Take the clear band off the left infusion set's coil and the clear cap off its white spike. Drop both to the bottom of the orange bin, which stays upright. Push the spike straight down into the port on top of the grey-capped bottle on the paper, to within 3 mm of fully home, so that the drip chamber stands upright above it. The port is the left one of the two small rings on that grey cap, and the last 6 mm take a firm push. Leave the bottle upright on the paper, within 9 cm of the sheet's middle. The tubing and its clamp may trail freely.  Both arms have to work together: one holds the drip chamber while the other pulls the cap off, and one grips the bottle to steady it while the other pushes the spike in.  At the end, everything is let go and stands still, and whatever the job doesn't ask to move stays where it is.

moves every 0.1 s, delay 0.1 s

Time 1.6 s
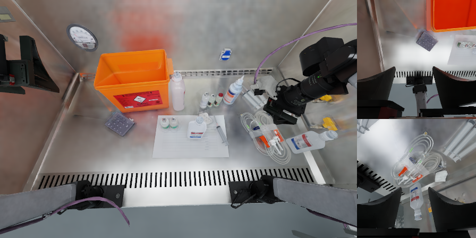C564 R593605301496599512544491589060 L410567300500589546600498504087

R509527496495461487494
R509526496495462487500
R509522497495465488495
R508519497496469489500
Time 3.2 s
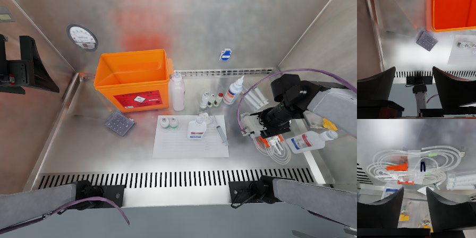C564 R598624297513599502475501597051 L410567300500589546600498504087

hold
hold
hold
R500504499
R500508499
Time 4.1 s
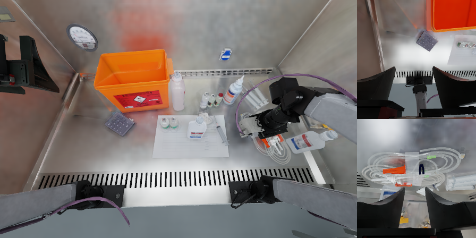C564 R598628298514599505475498597047 L410567300500589546600498504087

R500517496497501500500
R500513496497501500500
R500508497498501500495
R500506498498501500495
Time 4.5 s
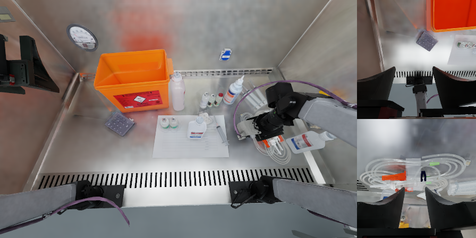C564 R598632297514599505474499597045 L410567300500589546600498504087

R500505498498501501494
R500505498
R500505499498501501495
R500505498
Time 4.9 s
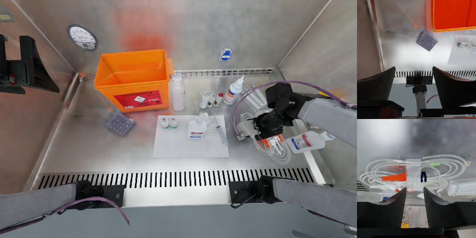C564 R598632297514599504474500597038 L410567300500589546600498504087

R500504499498501501482
R500502499499501500484
R500501500500501500491
R500501500500501500492
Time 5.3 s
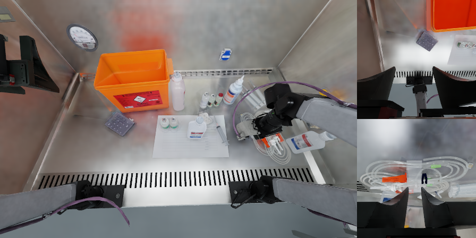C564 R598633297514599503474501597028 L410567300500589546600498504087

R500501500500501500492
R500501500500501500492
R500498500
R500496500
R500489500
R500483501
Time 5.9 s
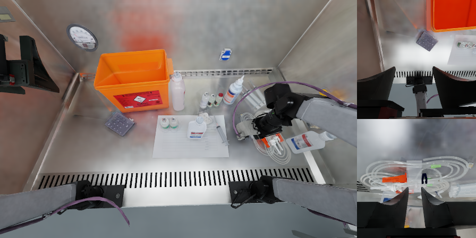C564 R598633297514599502475501597028 L410567300500589546600498504087

R499473504503500501490
R497463510507500501490
R493453514514501501490
R489447516518502502490
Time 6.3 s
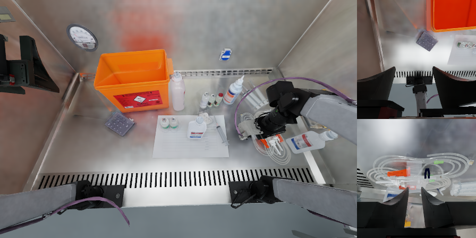C564 R597626296514599502476501597028 L410567300500589546600498504087

R480443517523504505490
R474441518526505508490
R466440519530506512490
R461439519531507515490
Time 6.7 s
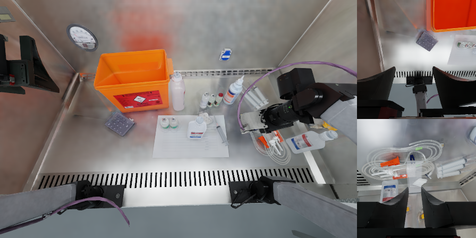C564 R591611301510596526479477595028 L410567300500589546600498504087

R454438520530507519490
R449436523529507523490
R444438523526507526490
R441440522522507529490
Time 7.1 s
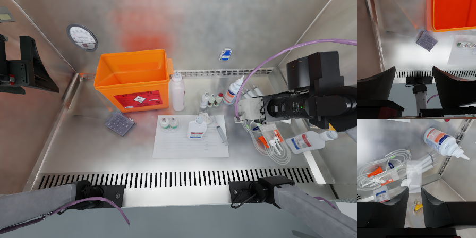C564 R575594308495585553490447584028 L410567300500589546600498504087

R436444522517507531490
R433447522513506533490
R429455523507505533490
R428459523503505533490
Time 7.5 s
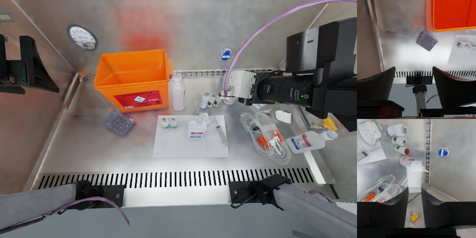C564 R554580317475570566510434574028 L410567300500589546600498504087

R426464524499505533490
R424467523497505534490
R423472523494505533490
R422475522492504533490
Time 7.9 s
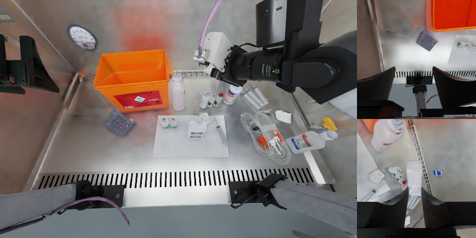C564 R529574327458562567532442574028 L410567300500589546600498504087

R421478523491504533490
R421480522490504533490
R420481522488504533490
R420481521487504532490
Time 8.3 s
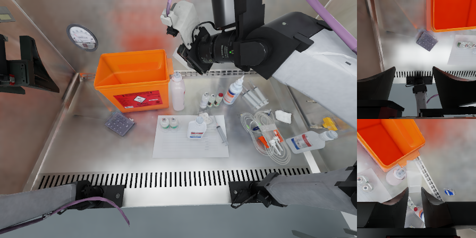C564 R504572338444553564551461577028 L410567300500589546600498504087

R426482519488503531490
R432481517489503529490
R444481512490502525490
R452480510492501522490
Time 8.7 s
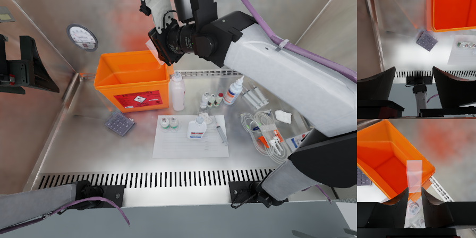C564 R481573346434544561562486577028 L410567300500589546600498504087

R465480505494500517490
R473479502497500514490
R483479499499499510490
R489479497501498507490
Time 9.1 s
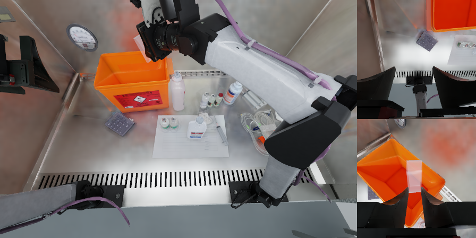C564 R473573349430540560565499576028 L410567300500589546600498504087

R492480496502498505490
R493481497502498504490
R494481497502498504490
R494482497502498504490
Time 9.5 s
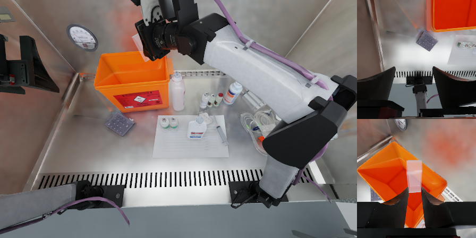C564 R472571349429538560565500576028 L410567300500589546600498504087

R495487496502498502490
R497492497
R499495498
R501498500
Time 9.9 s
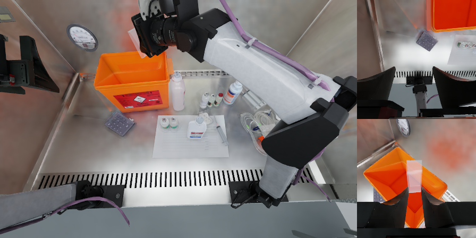C564 R471568348428536559563500577028 L410567300500589546600498504087

hold
hold
hold
hold
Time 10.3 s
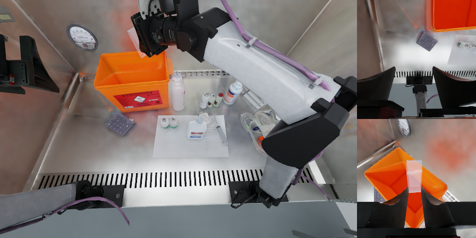C564 R471568348427536559563501578028 L410567300500589546600498504087

hold
hold
R501499500500500500517
R501499500500500500517
R506499498500501499512
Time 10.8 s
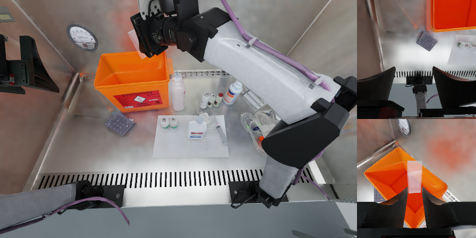C564 R471568348428536559563501578044 L410567300500589546600498504087

R511500496
R525500491499502496500
R537500485498503494500
R554495480499505493500
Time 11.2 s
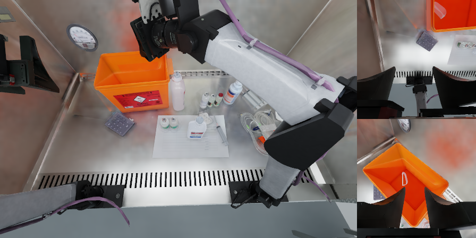C564 R474571345429542557563500578044 L410567300500589546600498504087

R567491479500507492500
R578495475499509489500
R584500474499510488500
R586507474498511487500
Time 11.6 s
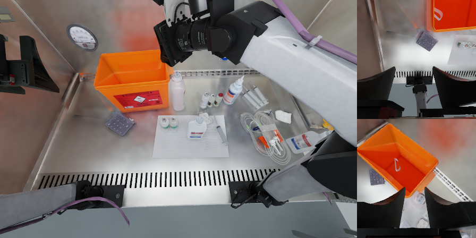C564 R497569336437550560567496574044 L410567300500589546600498504087

R588513474497511486500
R586519474496512485500
R585523474495512485500
R583528474493513485493
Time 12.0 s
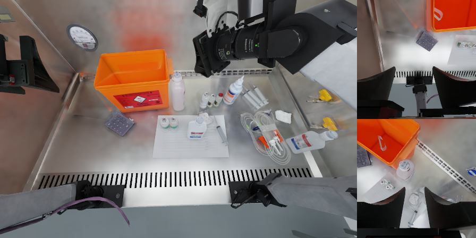C564 R524573327452562562575491566044 L410567300500589546600498504087

R583532474492514485493
R581537473489514485491
R580542472486514485495
R577545472483515486493
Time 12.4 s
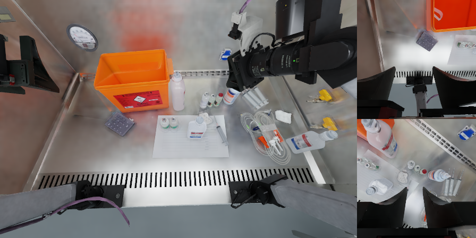C564 R551583319472576559582488555033 L410567300500589546600498504087

R575548472481515486495
R573550472478515488500
R571552471475514489500
R566558472471513491500
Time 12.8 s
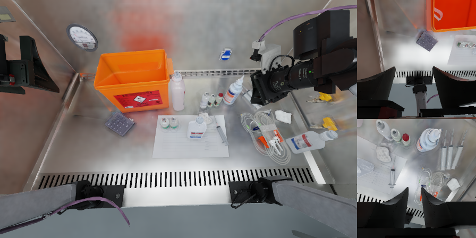C564 R575596311490590543590490542029 L410567300500589546600498504087

R561563472469512493500
R552561474471510495500
R544558474474508497500
R533550476479505498500
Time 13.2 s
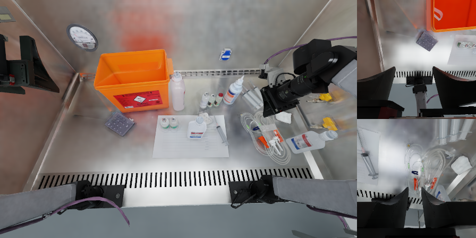C564 R593615306498599515595497531029 L410567300500589546600498504087

R526544478482503498500
R518534484488501498500
R513528487492501498500
R508519488495500498500
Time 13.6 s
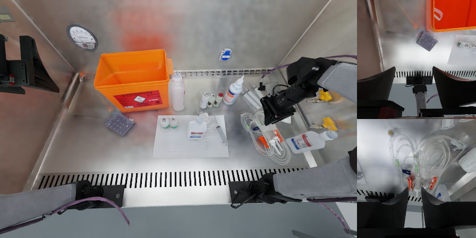C564 R599625303498600502596501528029 L410567300500589546600498504087

R505513488496500498500
R504510489496500499500
R503509489496501499500
R503509490496501499500
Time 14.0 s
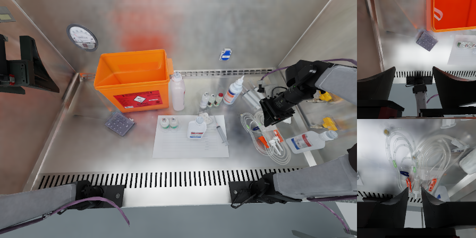C564 R599626303498600502596501528029 L410567300500589546600498504087

R503509490496501499500
R503507491497501499500
R502504494
R501502498
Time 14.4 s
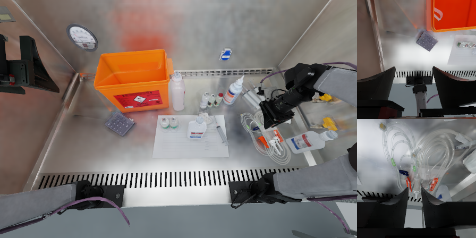C564 R600628300499600499596502527029 L410567300500589546600498504087

hold
hold
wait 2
R501504499
R501507499
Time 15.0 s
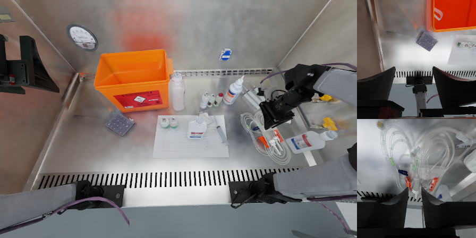C564 R600628300499600499596501527029 L410567300500589546600498504087

R503514497499502500500
R504519497
R503520494499502500500
R502519493
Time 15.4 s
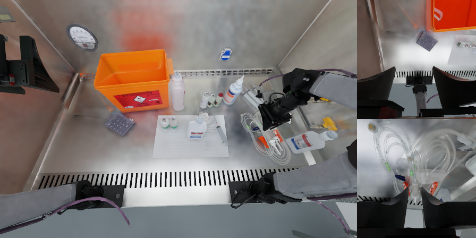C564 R601634300500600499597501526029 L410567300500589546600498504087

R501514494
R501510496
R500505498
hold
